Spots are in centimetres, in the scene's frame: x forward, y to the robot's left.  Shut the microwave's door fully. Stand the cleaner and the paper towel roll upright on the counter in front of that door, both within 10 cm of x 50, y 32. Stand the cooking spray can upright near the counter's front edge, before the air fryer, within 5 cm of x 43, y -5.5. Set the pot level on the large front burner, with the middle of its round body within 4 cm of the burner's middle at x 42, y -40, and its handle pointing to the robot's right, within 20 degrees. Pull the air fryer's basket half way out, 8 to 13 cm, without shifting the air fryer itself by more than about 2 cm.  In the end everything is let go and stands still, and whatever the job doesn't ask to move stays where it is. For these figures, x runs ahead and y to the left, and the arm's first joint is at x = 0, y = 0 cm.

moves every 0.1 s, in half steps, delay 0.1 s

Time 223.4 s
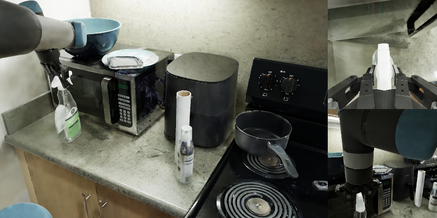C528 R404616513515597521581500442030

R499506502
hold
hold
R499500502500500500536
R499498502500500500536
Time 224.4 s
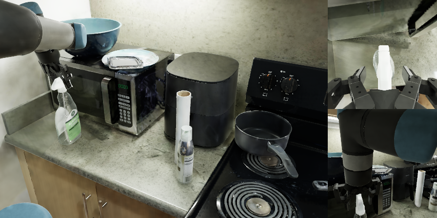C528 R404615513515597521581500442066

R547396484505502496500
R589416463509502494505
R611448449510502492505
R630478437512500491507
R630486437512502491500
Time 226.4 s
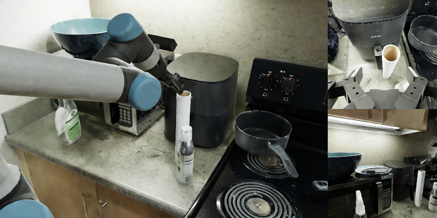C528 R506599466539577550580500439079

R512504491
hold
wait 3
R510522511
R519540523
R527556533
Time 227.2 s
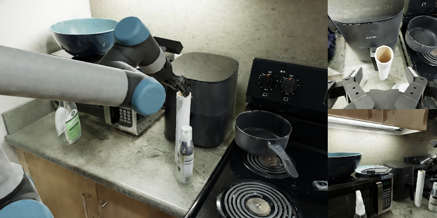C528 R509601466539577551580500440079

R524554534
R525552532
R523548531
R522542530
R518538528
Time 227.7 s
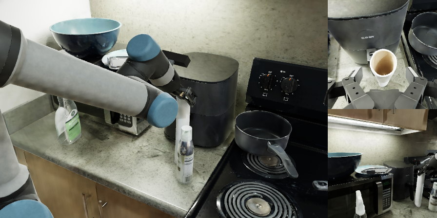C528 R515613473539577551580500440079

R511522516
R505508508
hold
hold
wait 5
R500498500500500500460
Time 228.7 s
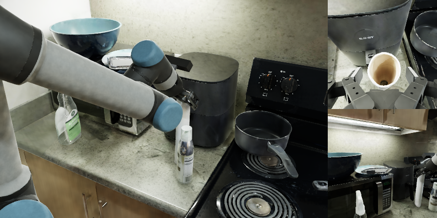C528 R517617476539577551580500440079

R500498500500500500460
R500498500500500500460
R500498500501500498460
R500498500501500498460
R498500499500500500460
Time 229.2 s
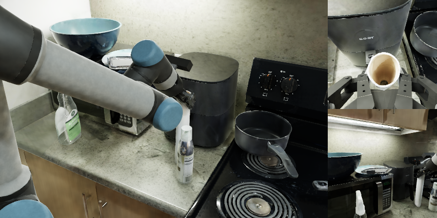C528 R517616476539577551580500439042

R498502499499500502460
R500500500500500500460
hold
hold
hold
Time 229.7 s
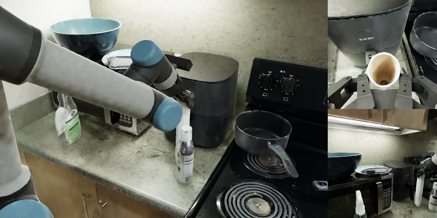C528 R517616476539577551580500439042

hold
R493478500
R486452501
R453450504500496500490
R426468509500492500490
R387488515500488500490
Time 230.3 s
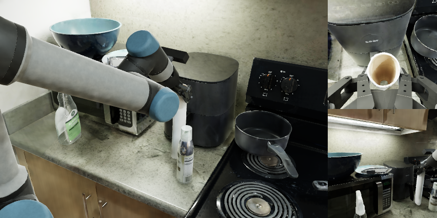C528 R512610476538577551580500441042

R369494518500486500490
R355498521500484500490
R358498525501484498490
R357498530503484499490
R356498531502484501490
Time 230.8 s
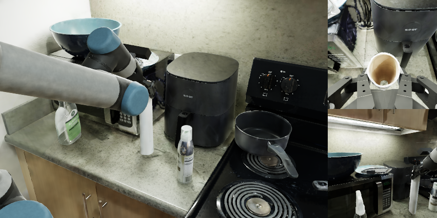C528 R482609481532577556587500450042

R357498534500484500490
R357498534500484500490
R358498539500484500490
R360496541500484500490
R372498541500484500490
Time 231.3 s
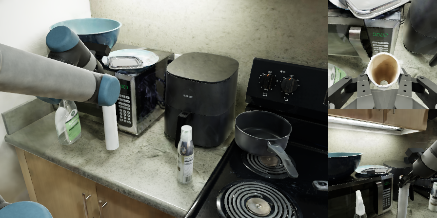C528 R449609489524577559593500462042

R383500538501486498490
R418518530500490500490
R445534520
R480538509
R491534504
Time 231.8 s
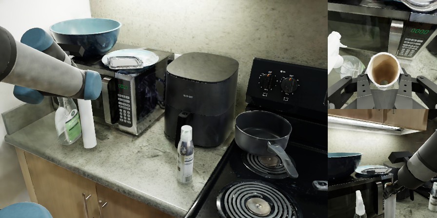C528 R428613496519577561595500470042

R500518500
R500510500
hold
hold
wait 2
R500500500500500500540
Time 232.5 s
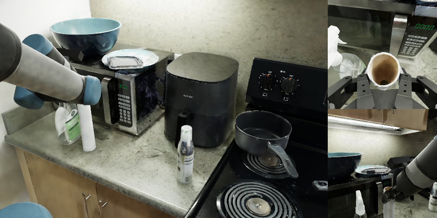C528 R427616496519577561595500470042

R500500500500500500540
R500500500500500500540
R501498498500500500533
R497500475500500500522
R494500449500500500510
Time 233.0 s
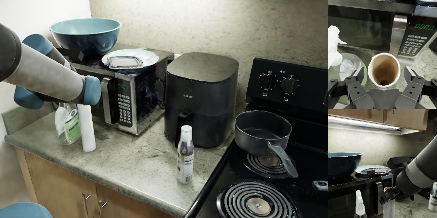C528 R427616495519577561595500470078

R510502412503506499500
R527500392504512498500
R564502392507522497500
R591502406507528497500
R615506420508534498500
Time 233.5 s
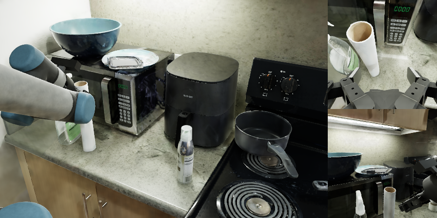C528 R434617475526575561592500461083

R617506424507534497500
R621510429508536495500
R622512432508536495500
R624518436508538495500
R625518438506538494500
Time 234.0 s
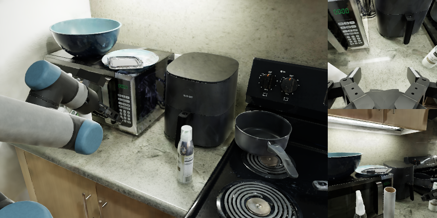C528 R461620458544571555578500437083

R627522439504540493500
R627524442504540493500
R620526447506540494500
R610524451506536494500
R582518462503528495500
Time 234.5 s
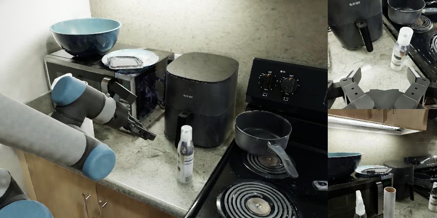C528 R489625445563566541555500416083

R562514472502520497500
R529506487501510498500
R513502494
hold
hold
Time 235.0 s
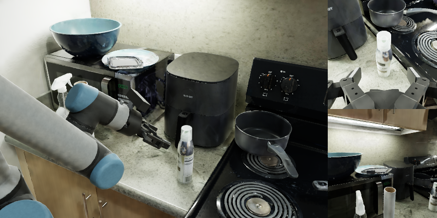C528 R499628441568564534545500411083

hold
R520516510
R538534519
R551550524
R553548525
R551546524
R546542524
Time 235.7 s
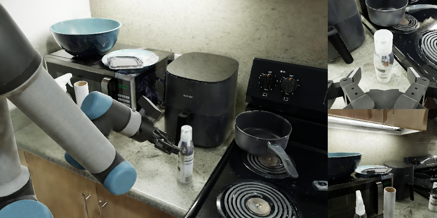C528 R508636445568564534545500411083

R543540522
R543538522
R541536521
R538532519
R523520512
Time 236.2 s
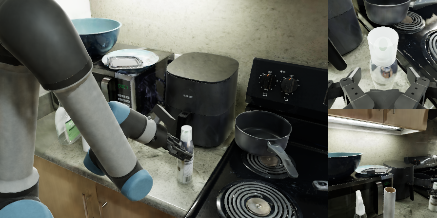C528 R517645450568564534545500410083

R511508505
hold
hold
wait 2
R499498502500500500460
R499498502500500500460
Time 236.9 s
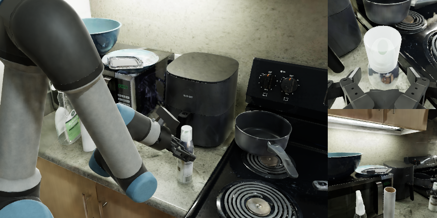C528 R519647451568564534545500411082

R499498502500500500460
R500498500500500500460
R499498502500500500460
R499498502500500500460
R500500500500500500460
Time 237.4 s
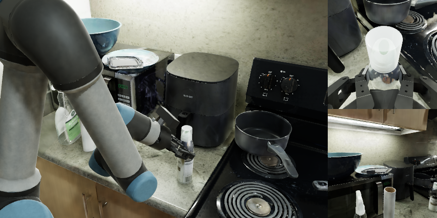C528 R519647451568564534545500411049

R500500500500500500460
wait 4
R494476499
R489452498
R462450493
R438468490
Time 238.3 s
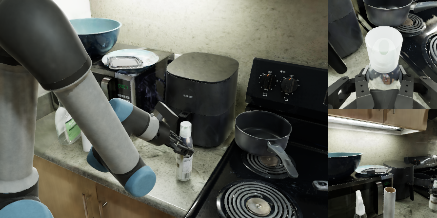C528 R518642450568565534545500411049

R403488485
R387494482
R387502482
R400504483
R432522489
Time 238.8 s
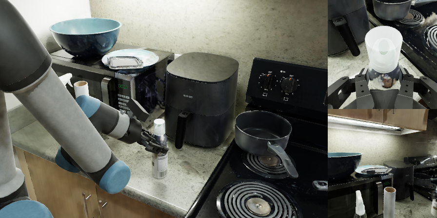C528 R496639447568564534545500411049

R456538492
R482542496
R492534498
R498518499
R498510499
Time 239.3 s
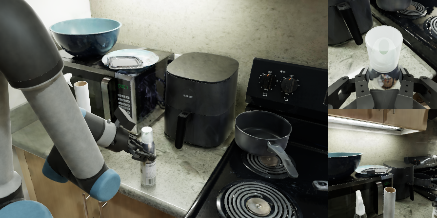C528 R489645446568564534545500411049

R498504499
hold
hold
hold
hold
R498500499500500500536
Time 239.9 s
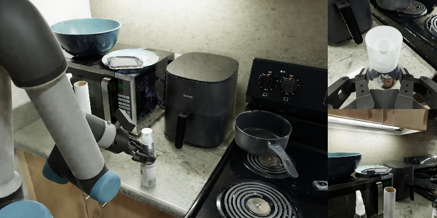C528 R488646446568564534545500411049

R498500499500500500536
R498498499500500500536
R498498499500500500528
R491474495500498500516
R484452488
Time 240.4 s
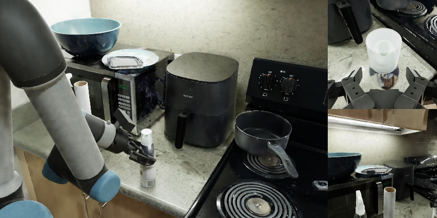C528 R488646446568564534545500411082

R495414497496490507493
R512398507492482514493
R544388532487470520483
R564398549485464524489
R579430577480458525483
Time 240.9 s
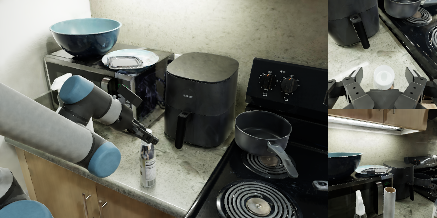C528 R491627448557573539556500417072

R579458596477456526493
R570510611477460521494
R562538613480466518500
R553562612482470515500
R549562610483470513500
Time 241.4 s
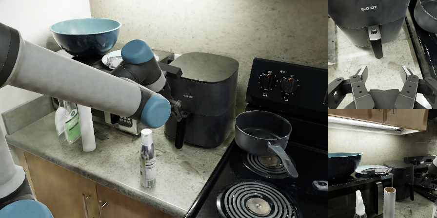C528 R507624471530587538579500438060

R539566592486476510500
R532570574490482505500
R524566548495492504500
R520560536
R513550525
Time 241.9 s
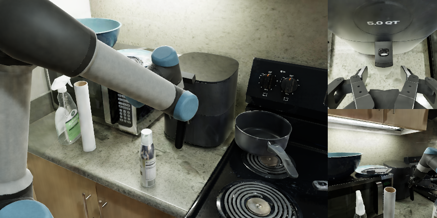C528 R515640488519592534587500450060

R511546521
R505526510
R504510505
hold
hold
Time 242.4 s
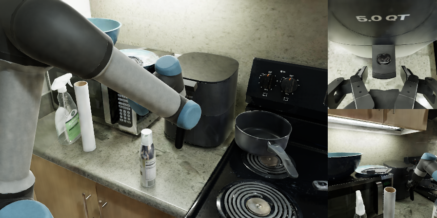C528 R517647491519592534587500450060

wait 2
R500498500498498499460
R501498498498498499460
R500498500500498500460
R500498500500500500460
R500498500500500500469
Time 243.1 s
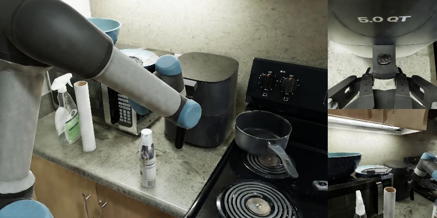C528 R517647491519592534587500451031

R500496500500500500469
R500496500500500500469
hold
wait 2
R490496482
R482496465
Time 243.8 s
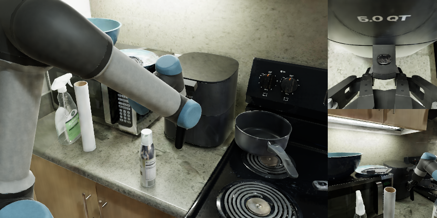C528 R516647491519592534587500451031

R472498450
R472496450
R471496447
R473496448
R473498448
